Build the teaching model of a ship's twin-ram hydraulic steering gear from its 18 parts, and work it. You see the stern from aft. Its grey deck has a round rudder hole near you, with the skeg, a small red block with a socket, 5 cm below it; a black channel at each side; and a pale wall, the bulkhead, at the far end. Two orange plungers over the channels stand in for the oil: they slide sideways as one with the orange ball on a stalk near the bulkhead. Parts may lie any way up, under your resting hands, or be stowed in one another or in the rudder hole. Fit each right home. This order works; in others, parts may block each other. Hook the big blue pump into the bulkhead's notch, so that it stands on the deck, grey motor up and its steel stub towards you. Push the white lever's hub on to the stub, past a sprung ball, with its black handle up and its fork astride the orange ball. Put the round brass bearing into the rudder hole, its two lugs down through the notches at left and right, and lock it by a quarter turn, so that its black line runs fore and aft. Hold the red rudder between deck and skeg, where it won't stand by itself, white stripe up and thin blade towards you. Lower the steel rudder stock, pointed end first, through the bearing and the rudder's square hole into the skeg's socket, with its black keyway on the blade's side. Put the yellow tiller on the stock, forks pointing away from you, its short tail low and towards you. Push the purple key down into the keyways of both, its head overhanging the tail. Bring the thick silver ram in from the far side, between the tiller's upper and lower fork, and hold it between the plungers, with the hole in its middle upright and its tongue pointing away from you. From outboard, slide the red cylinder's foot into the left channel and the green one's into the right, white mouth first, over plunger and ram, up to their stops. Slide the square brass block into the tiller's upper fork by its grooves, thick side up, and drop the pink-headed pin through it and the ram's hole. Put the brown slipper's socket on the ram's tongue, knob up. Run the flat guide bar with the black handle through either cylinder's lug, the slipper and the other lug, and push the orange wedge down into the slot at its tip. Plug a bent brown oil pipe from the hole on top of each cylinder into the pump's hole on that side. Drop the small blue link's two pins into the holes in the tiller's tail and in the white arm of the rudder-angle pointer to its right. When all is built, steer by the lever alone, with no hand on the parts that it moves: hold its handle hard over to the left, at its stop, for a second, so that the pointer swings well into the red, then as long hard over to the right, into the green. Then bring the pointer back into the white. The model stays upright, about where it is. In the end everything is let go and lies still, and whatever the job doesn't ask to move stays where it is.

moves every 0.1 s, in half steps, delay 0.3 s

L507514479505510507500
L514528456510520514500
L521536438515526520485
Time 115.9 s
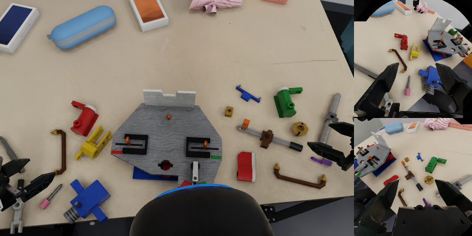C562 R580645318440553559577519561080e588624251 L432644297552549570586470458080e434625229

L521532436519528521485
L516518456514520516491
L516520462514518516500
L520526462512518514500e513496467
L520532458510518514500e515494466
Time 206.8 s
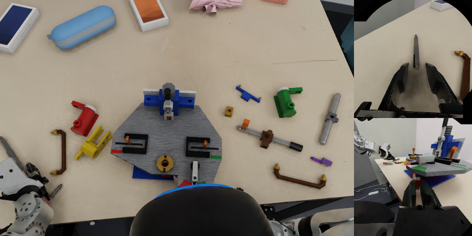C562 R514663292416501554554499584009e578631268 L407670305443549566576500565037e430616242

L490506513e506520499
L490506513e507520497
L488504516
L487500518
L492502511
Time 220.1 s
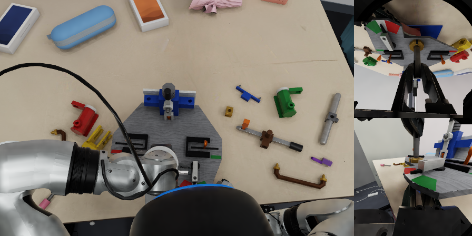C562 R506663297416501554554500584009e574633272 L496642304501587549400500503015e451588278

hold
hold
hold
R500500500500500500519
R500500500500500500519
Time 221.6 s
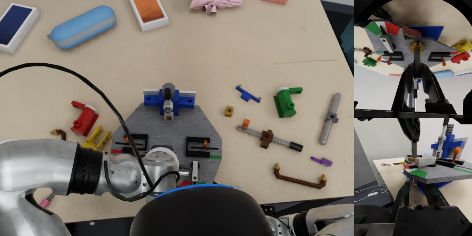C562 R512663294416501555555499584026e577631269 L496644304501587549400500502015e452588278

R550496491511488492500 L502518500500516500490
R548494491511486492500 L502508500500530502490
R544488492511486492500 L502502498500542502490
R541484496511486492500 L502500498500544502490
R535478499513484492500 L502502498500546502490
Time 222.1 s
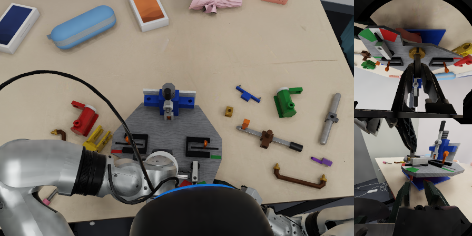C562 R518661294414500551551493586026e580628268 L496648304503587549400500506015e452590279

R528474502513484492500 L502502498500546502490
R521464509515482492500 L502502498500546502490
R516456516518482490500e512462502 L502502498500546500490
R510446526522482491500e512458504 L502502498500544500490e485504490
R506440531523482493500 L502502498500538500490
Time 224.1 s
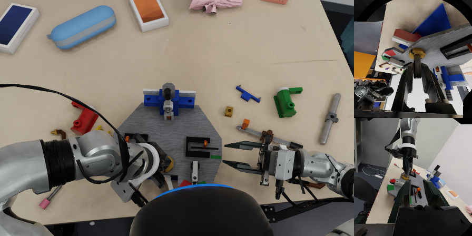C562 R526636303401501515513455588026e584608272 L497648303536587533433500574015e445587272

R503498508 L500500500500530500490
R503498507 L500500500500514500490
R503498505
R501500504
R502500502
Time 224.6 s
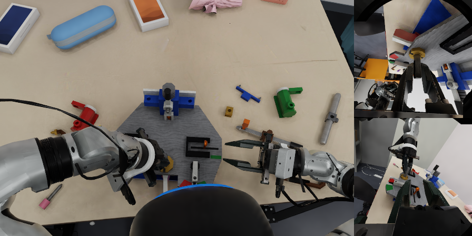C562 R526635304401501516513455588026e584608272 L497648303543587524452500588015e445587272

hold
hold
hold
L500500500500500500519
L500500500500500500519
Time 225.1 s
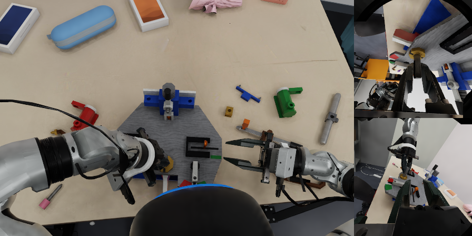C562 R526635304401501516514455588026e584608272 L497648303543587523453500588015e445587272

L500500500500500500516
hold
L489482494
L479462489
L457454488500492502500
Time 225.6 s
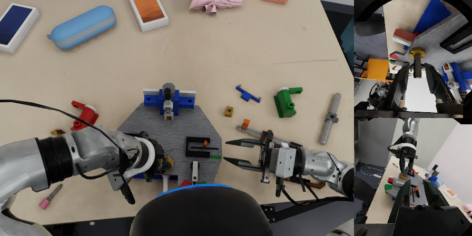C562 R526635304401501516514455588026e584608272 L497648303543587523453500588032e444587271

L443460486498484502500
L427480487496476499500
L423496491496474499500
L422506495496474501500
L419516500497474504493
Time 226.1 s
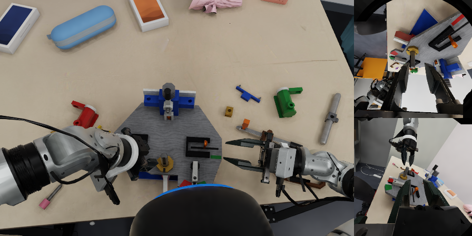C562 R526635304401501516514455588026e584608272 L487639302541587528445499583032e439584263

L419524502498474502493
L416528506498474502495
L420530509498474500500
L420534511498474502500
L421536513498474502500
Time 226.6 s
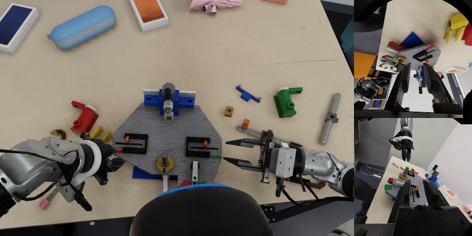C562 R526635304401501516514455588026e584608272 L470642302535587535429500570026e434586252

L423540515500476502500
L427544518500478500500
L433544517500482500500
L451530515502488500500
L464528513502494502500
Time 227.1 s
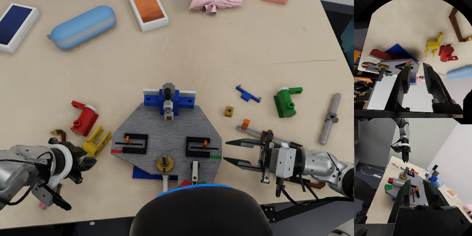C562 R526635304401501516514455588026e584608272 L455649304528587540418501557026e432589249

L472528512
L474530512
L476524511
L478520509
L483516506
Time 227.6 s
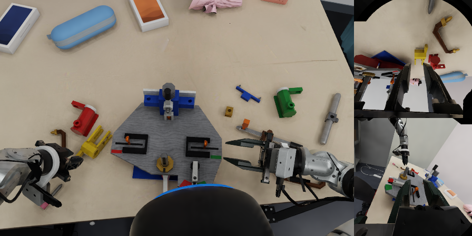C562 R526635304401501516514455588026e584608272 L446656307525587542414500551026e432592251

L485516504
L485514504
L485516504
L485514504
L490510501
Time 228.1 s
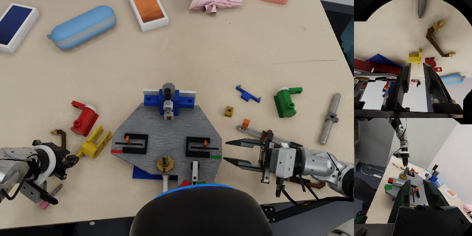C562 R526635304401501516514455588026e584608272 L443660309525587542414500551026e432593253

L494506499
L496504497
L496504497
L496504497
L496504497
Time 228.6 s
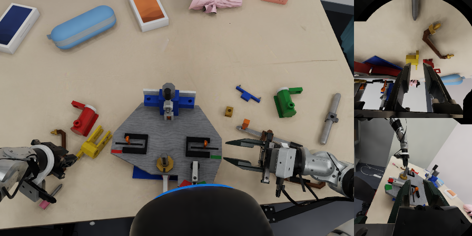C562 R526635304401501516514455588026e584608272 L441661310525587543414500551026e432594254

L498504498
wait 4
L503512505
L507522509
L508524513
L504512513
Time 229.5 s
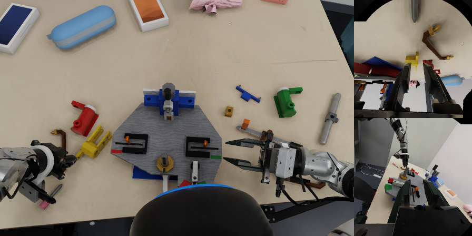C562 R526635304401501516514455588026e584608272 L441662310525587542414500551026e432595255

L503510510
L503510508
L505512509
L503510510
L503510510
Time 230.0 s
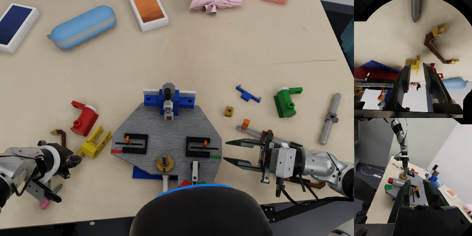C562 R526635304401501516514455588026e584608272 L442666311525588541415500552026e433597258

L503510510
L503506508502498498475
L501500506503498496475e505494509
L499496504502498498487e503492507
L500498500500498498494
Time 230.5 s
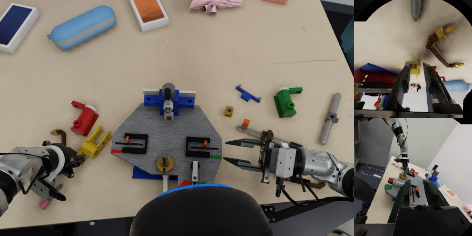C562 R526635304401501516514455588026e584608272 L443670313525588541415500552014e434599260

L498500500500498498494
L500496502500498498494
L500496502
hold
hold
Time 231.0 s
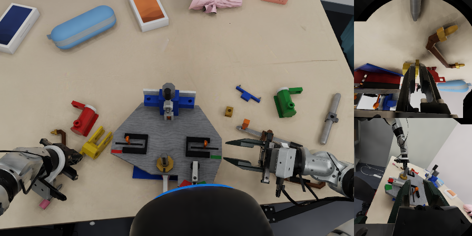C562 R526635304401501516514455588026e584608272 L443670313526587542414500552007e434598261

hold
hold
L500480500
L500458500
L513438494496496487494
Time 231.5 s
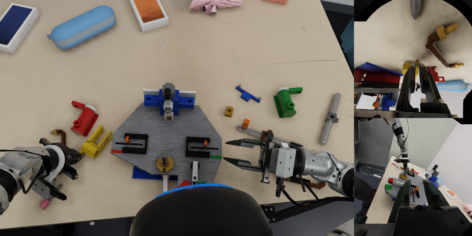C562 R526635304401501516514455588026e584608272 L443669313526587542414501551007e434598261

L528432486490494472494
L541432482485492462494
L549432485486492458494
L553436483486492458494
L557438482486490456494
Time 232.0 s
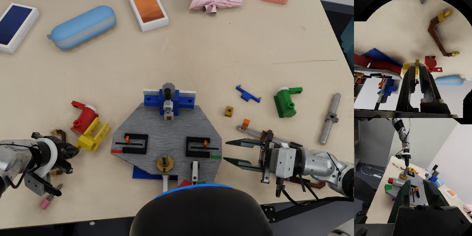C562 R526635304401501516514455588026e584608272 L446656312534585541413512547007e433592257

L561446483486490456494
L563450481486490456494
L567454481486492456494
L567456481486492456494
L569462482486492456494
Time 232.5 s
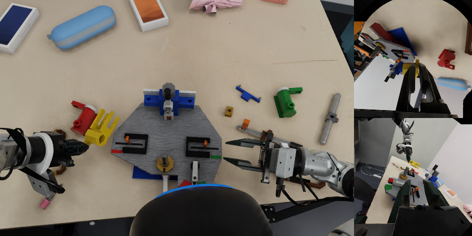C562 R526635304401501516514455588026e584608272 L456644309556574537418543537007e433589253

L569466484488490456494
L571470484488490456494
L569476482488490456494
L569480484488490456494
L567486483488490456494
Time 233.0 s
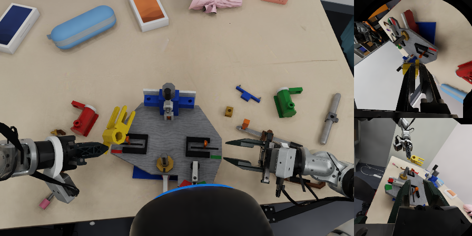C562 R526635304401501516514455588026e584608272 L468637305572559536431568527007e432589251

L565492483486488456494
L563494485488488456494
L561498487488488456494
L557500486488490456494
L538498491492492469494
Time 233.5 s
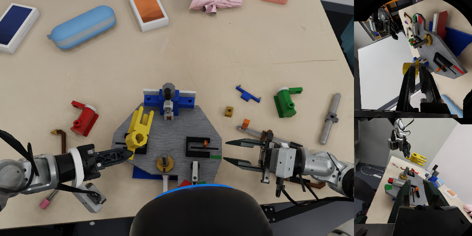C562 R526635304401501516514455588026e584608272 L481634301584538538454588514007e432591250

L531500492494494473494
L527502494494494475494
L530508490492494473494e498530512
L521502495495494479494e497524506
L519496497499496482494
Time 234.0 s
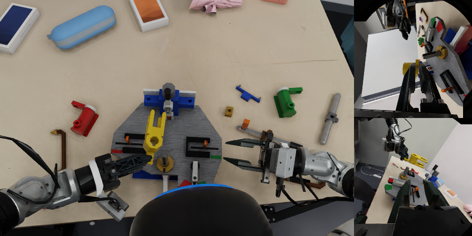C562 R526635304401501516514455588026e584608272 L490635299589519542476597506007e431595253

L518494499499498482494
L519502493495498481494
L519504493495496481494
L517504494495494481494
L513502494496498485494
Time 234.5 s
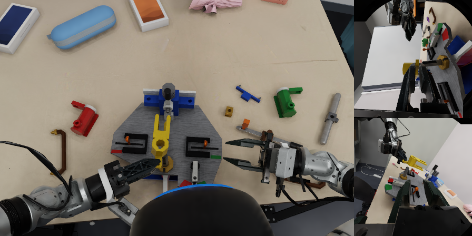C562 R526635304401501516514455588026e584608272 L495637298589508544491600500007e432600255

L507500495497500492494
L505498497
L505500495
L505500495
L505500495
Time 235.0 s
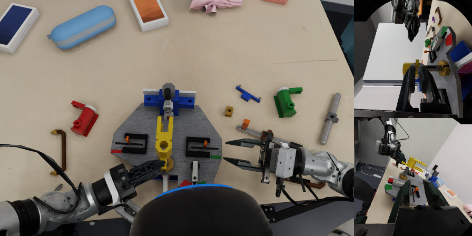C562 R526635304401501516514455588026e584608272 L496637298588502547498600499007e432603257

L503500494
L503500496
hold
hold
hold
hold
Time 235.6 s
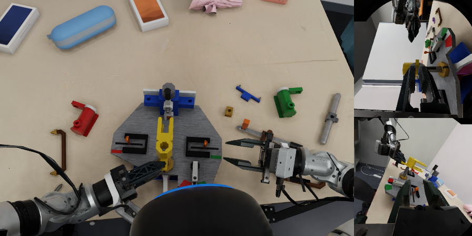C562 R526635304401501516514455588026e584608272 L497637297589502546499600498007e432603257

L498502498
L497506495502498500494
L497506495
L496504497
L500508498
L500512498
L498518500
L498518500
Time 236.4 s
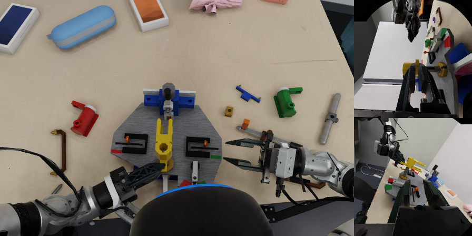C562 R526635304401501516514455588026e584608272 L496638297588501547500600498007e432604257

L498514500
L498508500
L498508500
L498508498
L498508498
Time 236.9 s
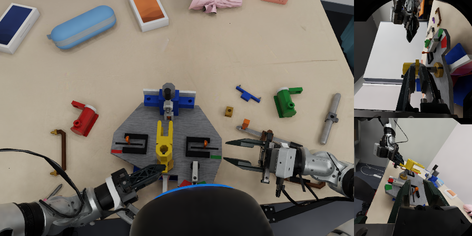C562 R526635304401501516514455588026e584608272 L496640297588500547501600499007e432605258

L498508498
L500504500
hold
hold
hold
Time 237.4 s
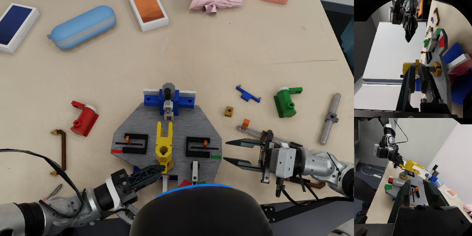C562 R526635304401501516514455588026e584608272 L496641297588501547500600498007e433606258

hold
L500516500
L500530500
L498528500
L498526502
L498524502
L500524500
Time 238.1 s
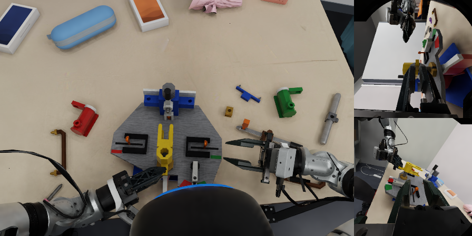C562 R526635304401501516514455588026e584608272 L496645297588501547499600498007e433608259

L498520500
L498518500500500500494
L498518500498502502494
L498516500
L496518497
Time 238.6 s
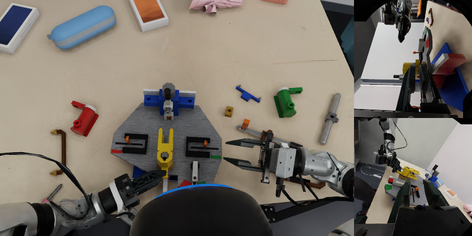C562 R526635304401501516514455588026e584608272 L496649297588501547499600498007e434611261

L498512498
L498510500
L498508500
L498508498
L498508498
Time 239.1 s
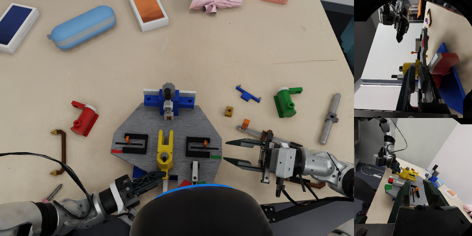C562 R526635304401501516514455588026e584607272 L496651297589501546500600499007e435613262

L498508498
L498508498
L498506498
L498506500
L498506500
L498506500
L498504498
L500504498
hold
L498504500
R514506502492506487500 L500498500500500500516
R527514506484512473500 L500492500502500498516
R541518508477516464500 L500492500502500498513
R542524506475516464500 L502484502505500495500
R549524507473518464500 L485484494505500495500
R551526507473518464500 L466484485505500495500
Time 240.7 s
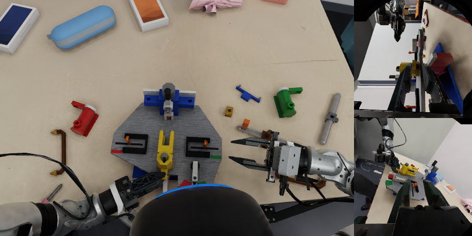C562 R531637305403515521513458590026e586603268 L496653296589504546497600497022e435612261

R557524508473518464496 L452468481507500493500
R560526507473518464500 L452450485510498489500
R555522508476516468493 L456428498512496486500
R551518509480514471495 L464412509513494482500
R543514508483512475500 L472412514513494480500
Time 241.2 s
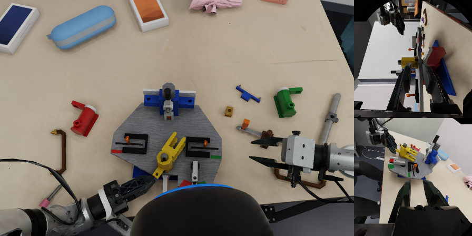C562 R543641307415545528515471594023e588595261 L487652294587505549496600496022e433609257

R547512511485512476495 L474414527515492478500
R547514509486512474495 L474412541516488476500
R549514511486512474500 L471416546517488478500
R551514509486512474500 L477422559517486478500
R553516512486512474500 L486426569518484476500
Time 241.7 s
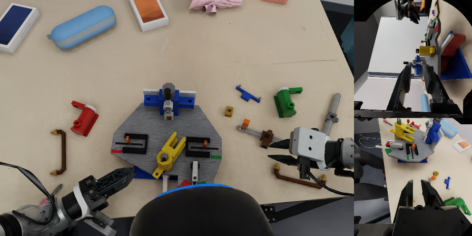C562 R553645308428564527519481596015e588593257 L480638297584495554505600502022e430602252

R549514511488512474500 L492430572520484477500
R551516511486512474500 L499432575520484477500
R551516511486512474500 L509432578519484479500
R549516511488512474500 L513432577519484479500e510516528
R555518512484514469500 L507444551518488484500e506512515
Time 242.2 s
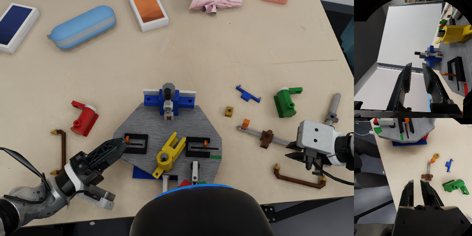C562 R563648309444579525525488596014e588592257 L477629309577483562515598509022e431601254

R563524513483516465500 L500452528516492488500
R566528516479518463500 L498458512515496494500
R569528514479518461500 L499464506513498494500
R547516511488512474500 L499466506513500494500
R543516508490512474500 L499466506513500492500
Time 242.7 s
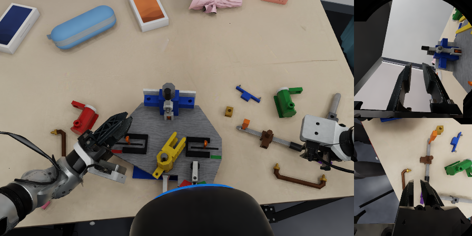C562 R573653310462591518531494595014e587593261 L479625318571476566520597513022e433604258

R537516507491512477500 L499474504509500493500
R537520509489512476500 L502484502505500497500
R529512506492510483500 L502490500
R525510506494508485500 L500496500
R524510503494506485500
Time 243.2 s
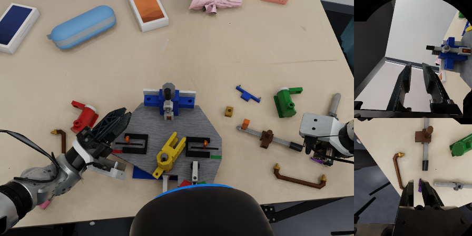C562 R582659312484598508539499592014e586595267 L478621318570472565522596518022e433603258

R521510505494506485500
R521510505494506485500
R520510503494506485500e496516512
R520510503494506487500e496516512
R517502510497506490500
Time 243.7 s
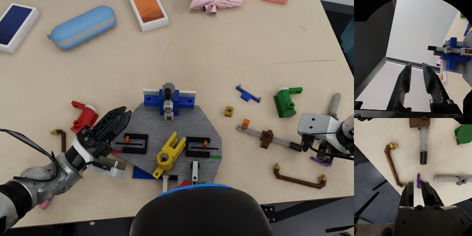C562 R586662312493600503543500590014e585597270 L479620318570471565523596518022e433603258

R510494516503502492500
R507494507
R505494507
R505494507
R505494509
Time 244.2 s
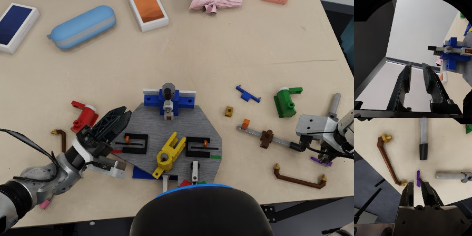C562 R588664312499600499545501590014e584599272 L479620318570471565523596518022e433603258

R503494507
R501496504
hold
hold
hold
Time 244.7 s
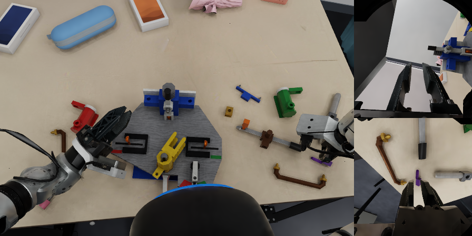C562 R588664312500600500545500590014e584599272 L478620318570471565523596518022e433603258

R507498495513498508500 L503512492494506513500
R516498490526496516500 L505524482486514526500
R518496484535494523508 L504538470480520538494
R512496486539492526508 L505548464476522539494
R512494488539492526507 L504554460476522539489
R514496484535492525500 L502558458476522539492
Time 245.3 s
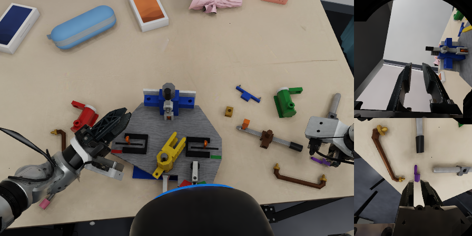C562 R593663310495599512544492589017e586597266 L479622317576483562512598512021e432601257

R516498488533494523500 L502560456476522541487
R520500489533496521500 L502562456476520541491
R517506492535498521500 L506564456476520539500
R517510496537498522500 L510566457476522539500
R510506499526498516500 L515564464478520537500
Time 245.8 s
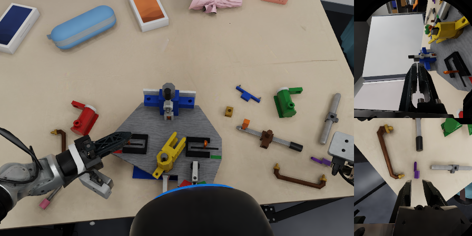C562 R596663308477591536542476587023e588596260 L479633309585516550484599496000e432597254

R512496502515502506500 L517558468481518534500
R512492500504504499500 L516548474484514526500
R511502492 L515538482487512522500
R512502490 L514532488490510517500
R512504490 L511524492490506513500
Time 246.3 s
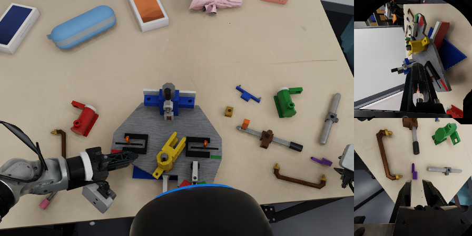C562 R596664308467580550543466583023e589601261 L483644302583543534459590487000e432596256

R509502491 L509520493492504511500
R507502495 L509518495493504509500e501510506
R505502497 L509518495493504509500e501512506
L510514497495504507500
L508510499497502506500
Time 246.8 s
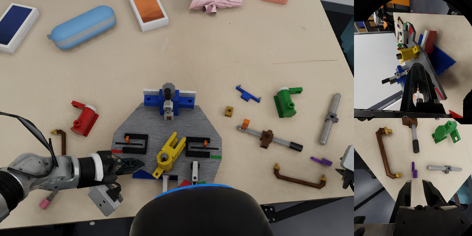C562 R597664307469581549544466583023e589600260 L485649300580553527449585485000e433596258

L505508497
L502504498
L502504498
hold
hold
